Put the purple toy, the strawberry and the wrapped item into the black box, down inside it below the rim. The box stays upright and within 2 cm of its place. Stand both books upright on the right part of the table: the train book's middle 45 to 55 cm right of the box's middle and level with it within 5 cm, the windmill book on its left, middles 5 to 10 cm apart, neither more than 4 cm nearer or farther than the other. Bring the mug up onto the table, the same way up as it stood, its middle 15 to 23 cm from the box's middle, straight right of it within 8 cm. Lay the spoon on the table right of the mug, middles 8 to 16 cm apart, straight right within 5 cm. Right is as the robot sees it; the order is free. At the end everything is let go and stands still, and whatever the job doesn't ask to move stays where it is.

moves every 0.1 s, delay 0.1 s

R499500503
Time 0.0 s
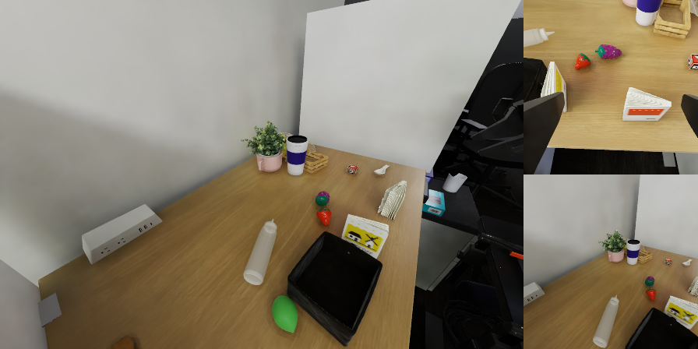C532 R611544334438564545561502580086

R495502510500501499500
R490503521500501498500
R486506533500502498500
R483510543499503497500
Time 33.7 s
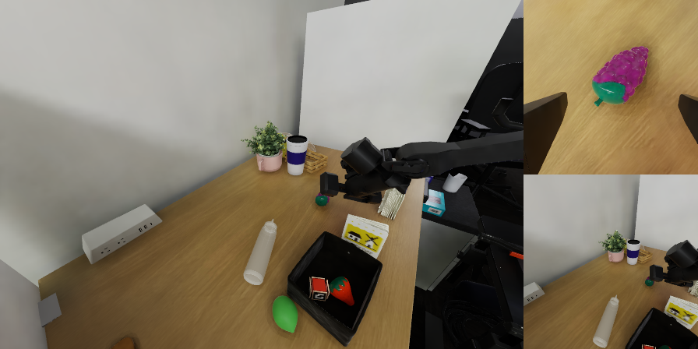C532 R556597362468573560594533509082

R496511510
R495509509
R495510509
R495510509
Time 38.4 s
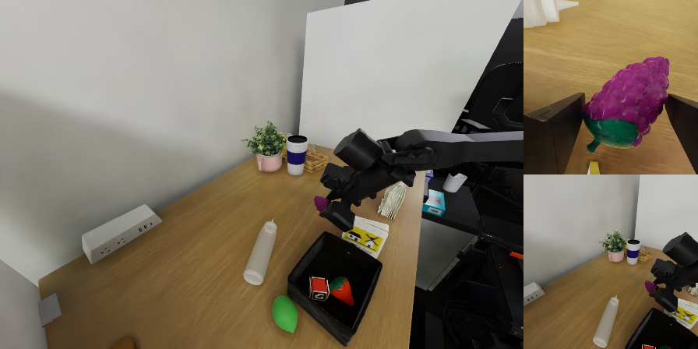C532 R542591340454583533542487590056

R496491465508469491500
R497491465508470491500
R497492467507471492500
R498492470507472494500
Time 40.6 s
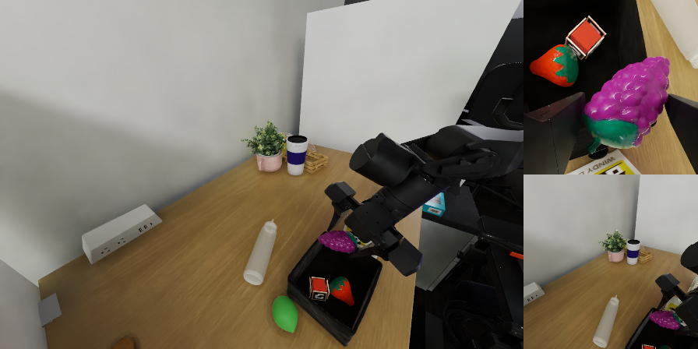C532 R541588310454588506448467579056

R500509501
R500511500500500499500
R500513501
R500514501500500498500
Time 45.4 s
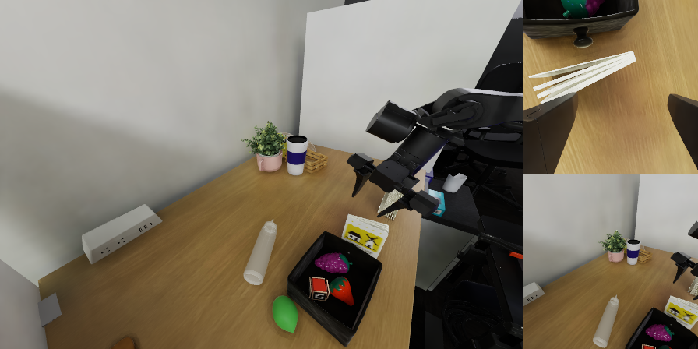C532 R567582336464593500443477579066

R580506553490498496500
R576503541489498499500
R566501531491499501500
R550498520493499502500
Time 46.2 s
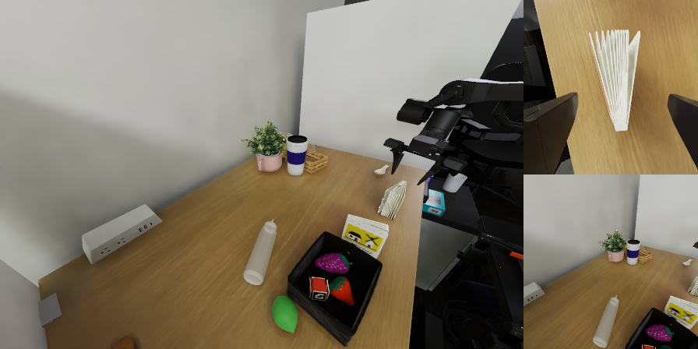C532 R608583362466592481440494580066

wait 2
R499505499500495500494
R498511499501490499494
R496514498500492499490
R496514497498497498495
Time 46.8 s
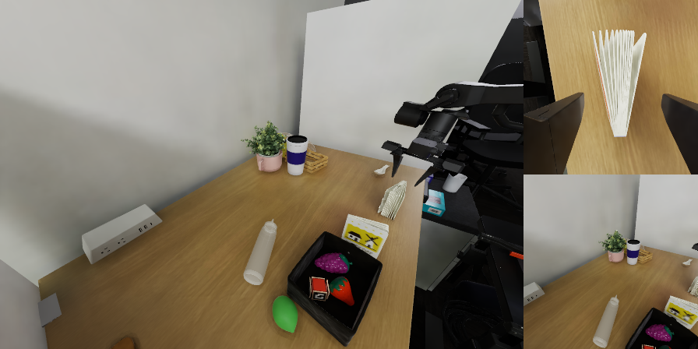C532 R607585362467592479435494576057

R496513497498500498500
R496513497498500498500
R496512497498500498500
R496511498498500498500
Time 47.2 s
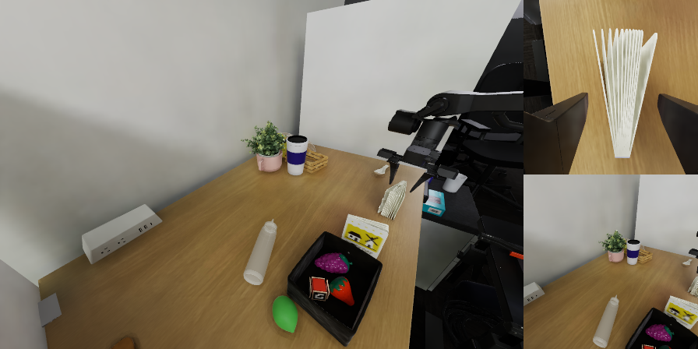C532 R606591360471593476433498574051

R497510498
R498508498499500499500
R498506498
R498506499
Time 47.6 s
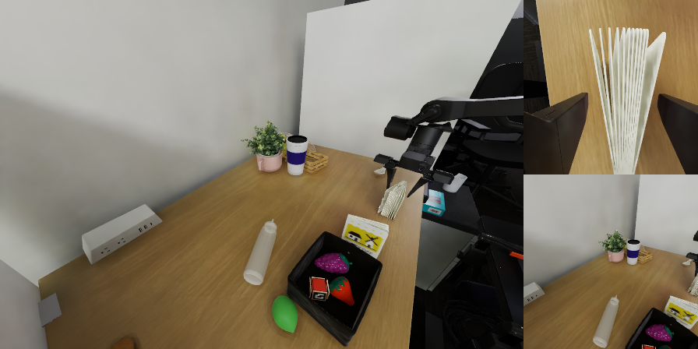C532 R605594359472593475433500574051

R498505499
R499503500500500500494
R500501500500500500494
R500500500500500500488
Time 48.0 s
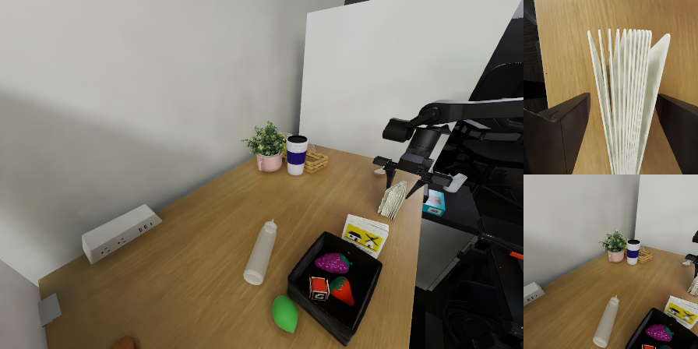C532 R604596359472593474433500574045

R500500500500500500488
R500500500500500500488
R500500500500500500488
R500500500500500500494
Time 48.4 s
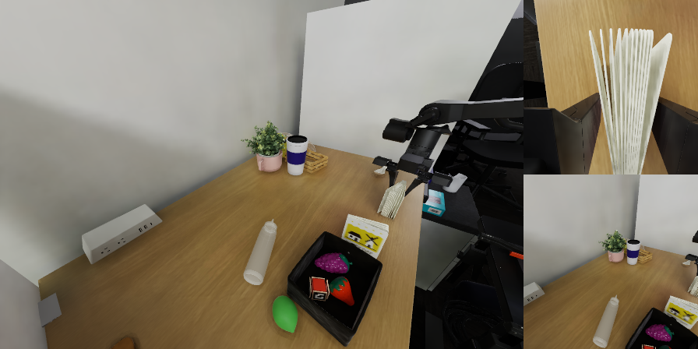C532 R604596359472593474433500574030

R500500500500500500488
R500500500500500500488
R500500500500500500494
R500500500500500500488
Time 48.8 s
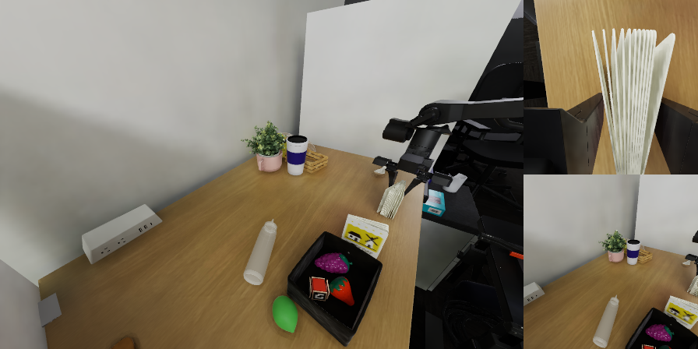C532 R604596359472593474433500574027

R500500500500500500494
R500500500500500500494
R500494500500500500494
R500488500500500500504
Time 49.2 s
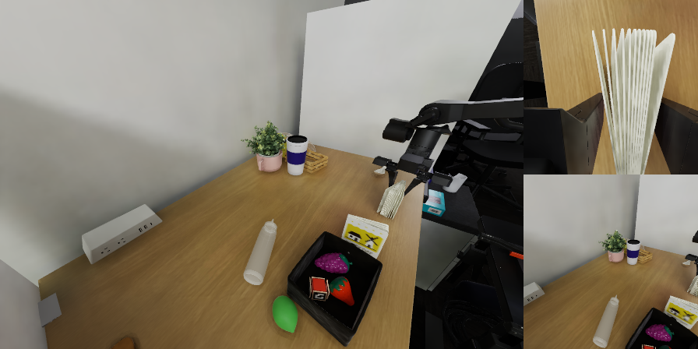C532 R604596359472593475433500574027

R500484500
R501484499
R500490499
R500497500
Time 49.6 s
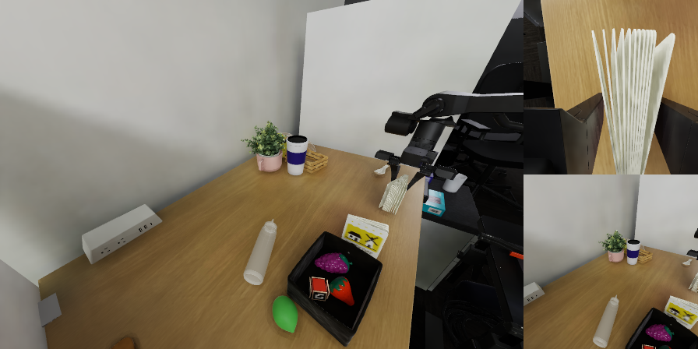C532 R604591359472593474433500574027

hold
hold
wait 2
R500499500500501499500
R501500503500504499500
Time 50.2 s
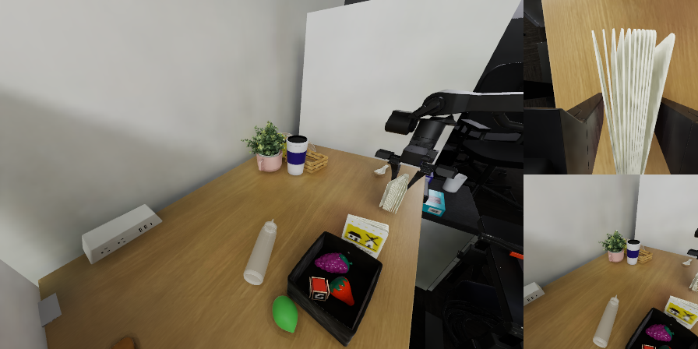C532 R604590359472593474433500574027

R501501506500508498500
R501502509500511498500
R502501513501515497500
R503501516501518497500
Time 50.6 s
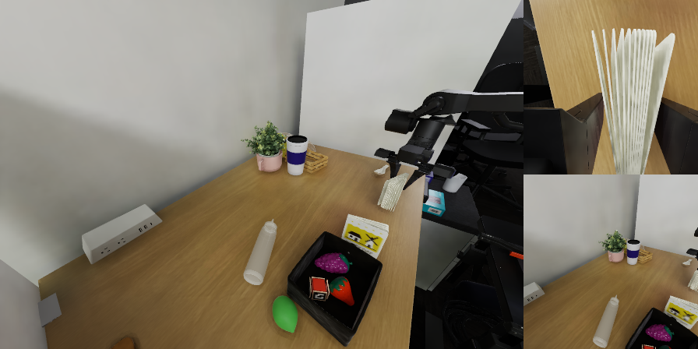C532 R604590361472594478442502581027

R504501518501521496500
R503502520501523496500
R504501522501526497500
R505500523502528498500
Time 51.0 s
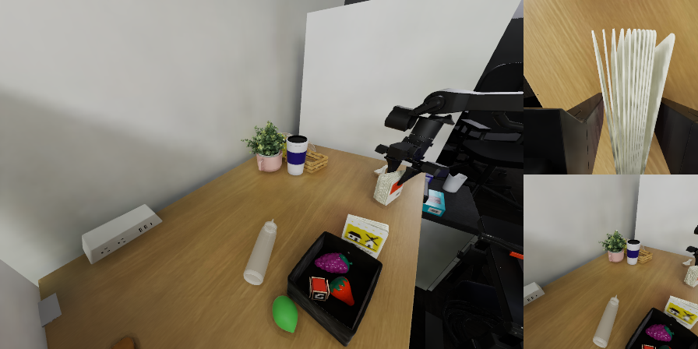C532 R606591369473596488468503595027

R505499524502529499500
R505499525501530499500
R506499525501530500500
R507498524502530501500
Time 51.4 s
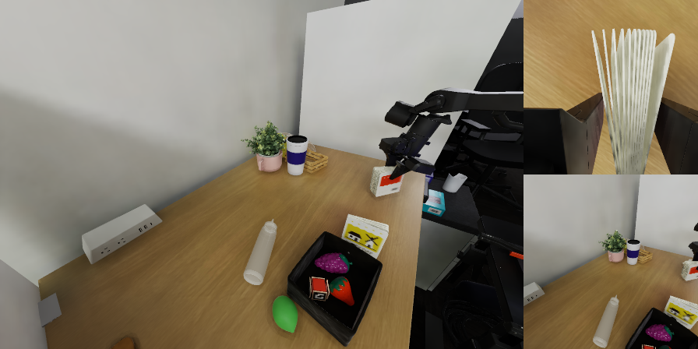C532 R607591377473596500503501600027

R507497525503530502500
R507497524502529503500
R507496523502528504500
R506496520502526504500
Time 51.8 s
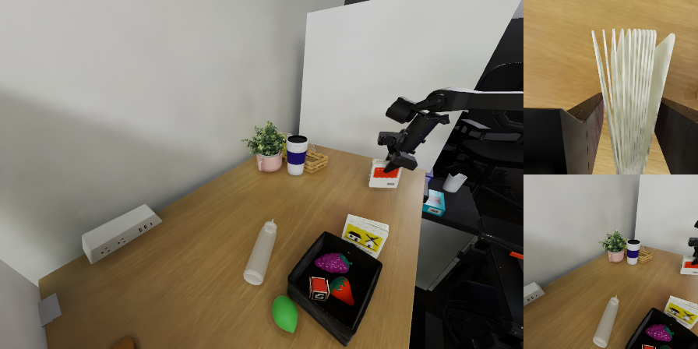C532 R610590388475596515547498588027

R506496519502524505500
R506496517502521505500
R505497514502518504500
R504497511501514503500
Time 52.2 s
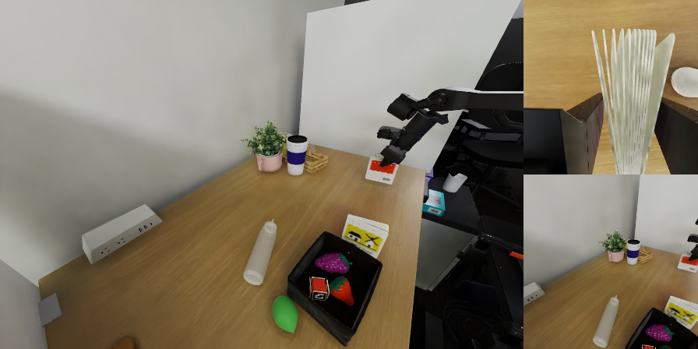C532 R612589395476594525572500569027

R503498508501510502500
R502499505501506502500
hold
hold
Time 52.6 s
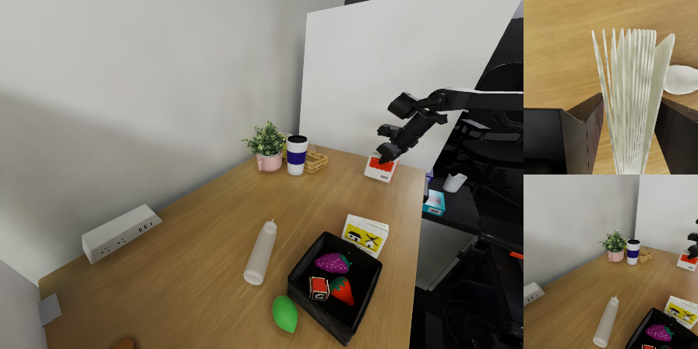C532 R613588398477593529580501560027

hold
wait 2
R500506501
R499512500
R500515501
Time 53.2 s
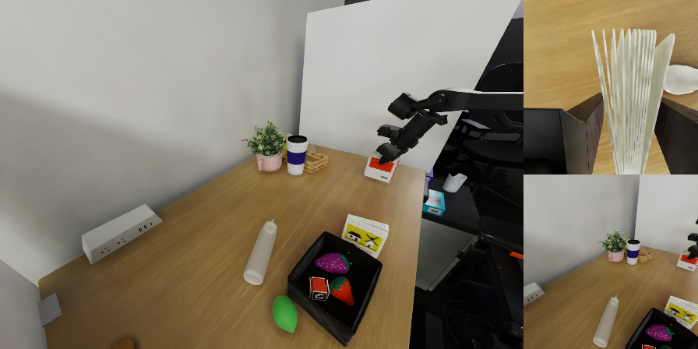C532 R613589398477593530580501559027

R499515501
R500511500
R500508500
R500506500
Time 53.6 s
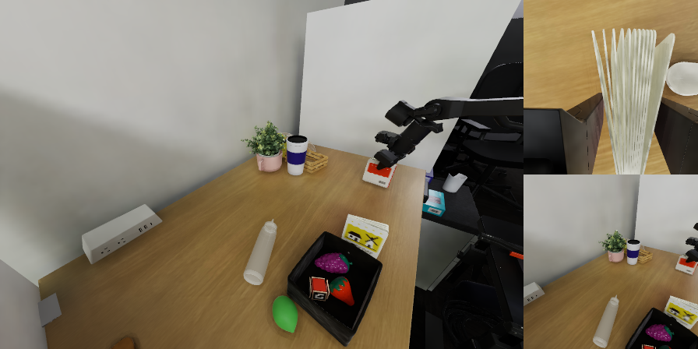C532 R613595398477593529580501559027

R500504500500500500523
R500502500500500500523
R500500500500500500515
hold
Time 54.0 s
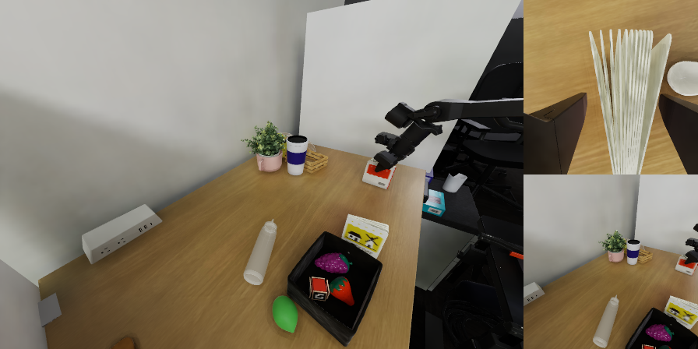C532 R613596398477593530581501559052

hold
hold
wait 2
R501495498
R502489496
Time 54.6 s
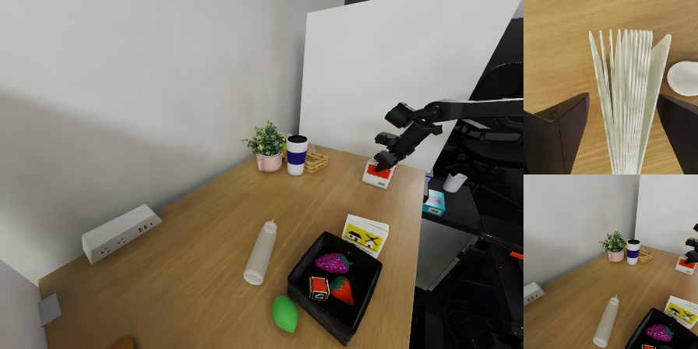C532 R613596398477593530580501559049

R503486495
R503485495
R504487495
R504487495
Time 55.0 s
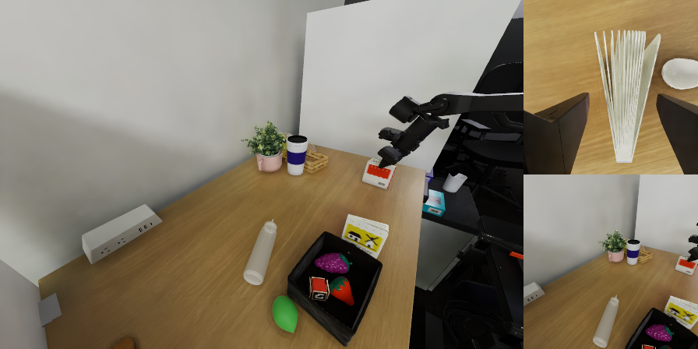C532 R614590397477593530581501559049

R502491497
R502492497500500499534
R503489496500500500534
R502492497500500500521
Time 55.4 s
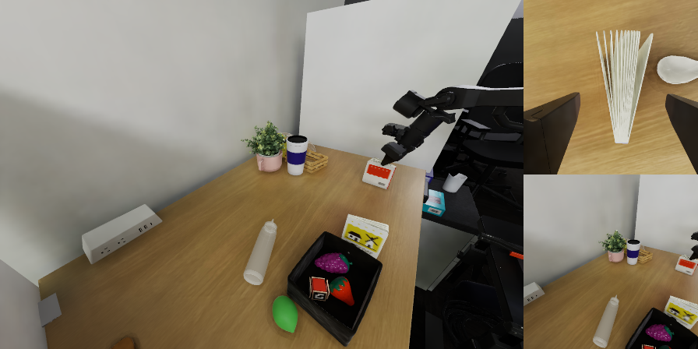C532 R615586395477593530581501559073

R500496499
hold
hold
hold
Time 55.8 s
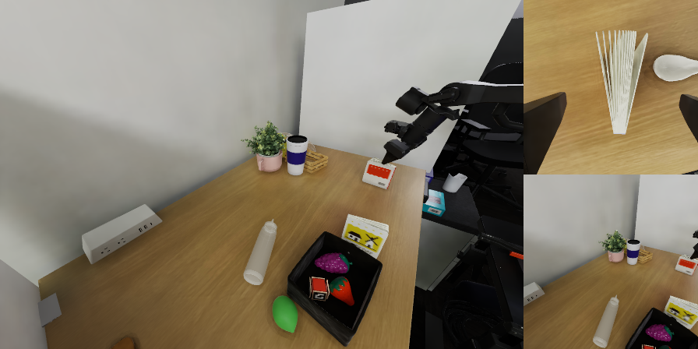C532 R616584395477593530581500559083

R506501505500505500500
R524501518502517501500
R545500532504530502500
R558499538506538503500
R555498534507535503500
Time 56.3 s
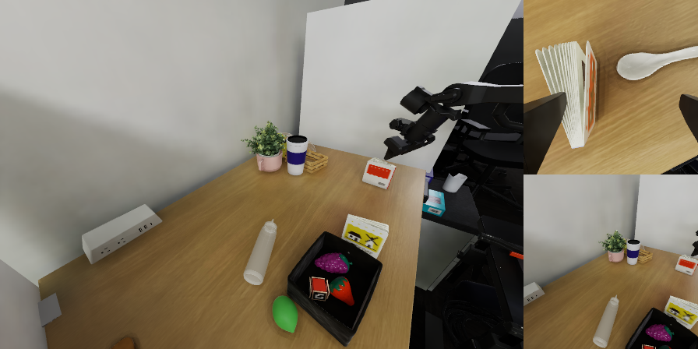C532 R624585401484592536591500541083

R539499521505525503500
R516500508503511501500
R503500501
hold
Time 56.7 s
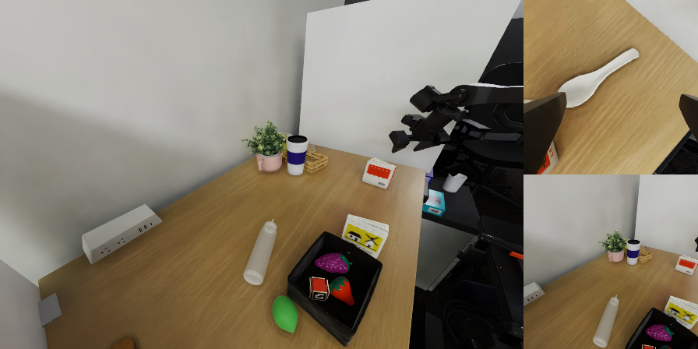C532 R640585411497588547600501506083

hold
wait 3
R500506503
R499510507
R500513508
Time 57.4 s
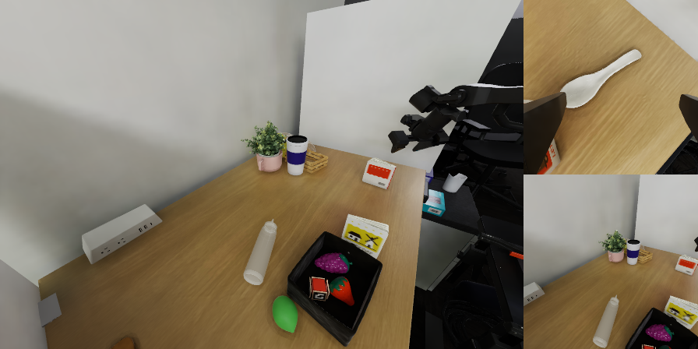C532 R639585412496588547600501506083

R500513508501499500500
R500512508
R499514508
R500513507
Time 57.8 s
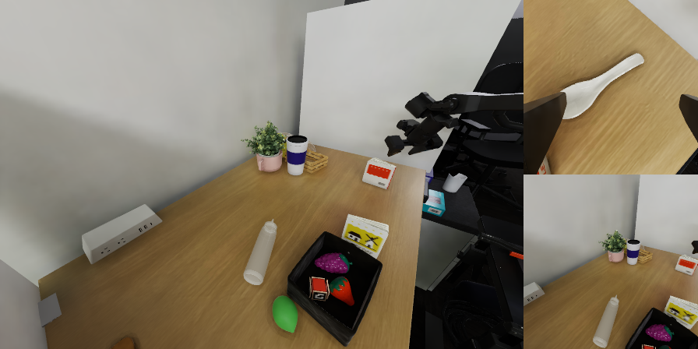C532 R639591415496588548600500507083

R500512507
R500511508502500500500
R500512508
R500513507
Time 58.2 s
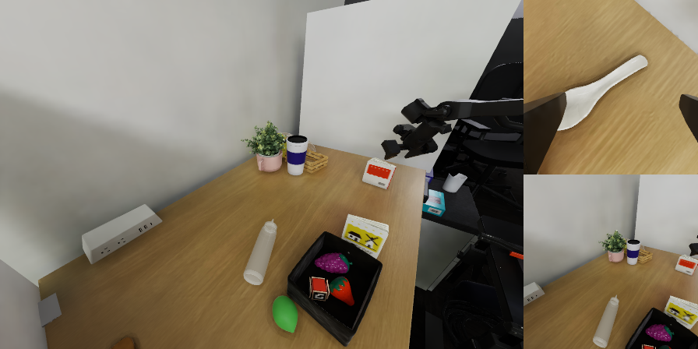C532 R639595417496588548600500507083

R500514508
R500513508
R499512507501500500500
R500512507
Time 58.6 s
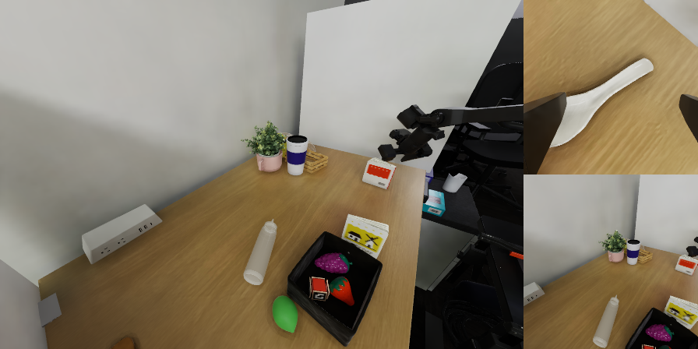C532 R639601420496587549600500507083

R500512508
R500512509
R499512508
R499512508
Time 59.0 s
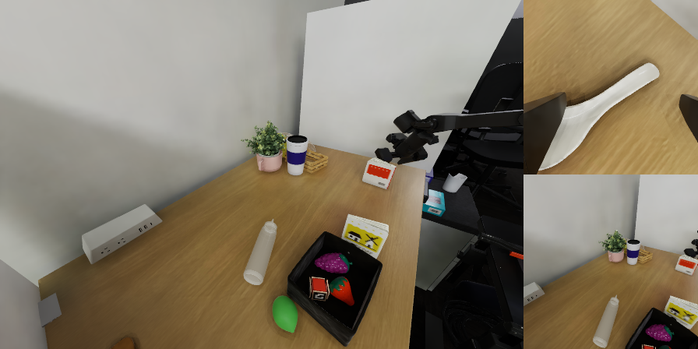C532 R639606423496587549600500507083

R500513509
R500509506
R500505504
R500504504
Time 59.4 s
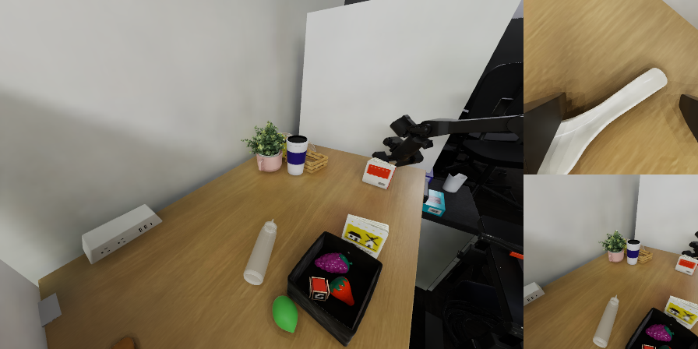C532 R639611426497587549600500507083

R500503503500500501495
R500501501500500501495
R500500500500500500490
R500500500501500500490
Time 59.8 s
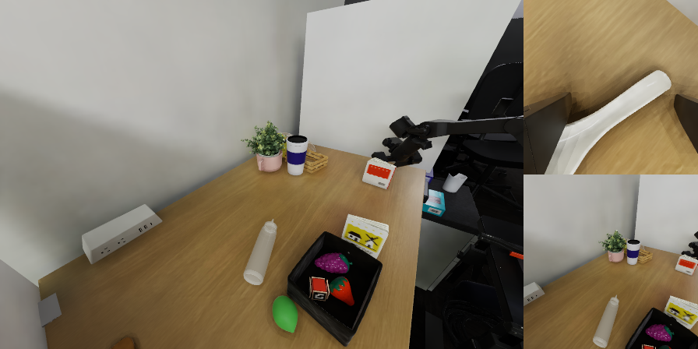C532 R638612426496587549600501507076

R500499501501500500490
R500501500500500500490
R500499500500500500490
R500500500500500500490
